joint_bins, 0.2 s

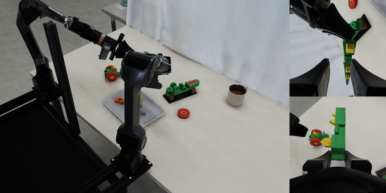R joints 5 98 -54 72 38 102, 330 -43 153, 27 71 -65, 74 -58 -33, 28. L joints -24 86 -40 70 -32 46, 309 39 211, 49 -76 -42, -12 42 -90, 31. Camera -424 -796 967, 52 52 -68, 71 -70 0

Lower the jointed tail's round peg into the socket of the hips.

128 128 128 129 128 128 0 125 135 124 122 131 133 76
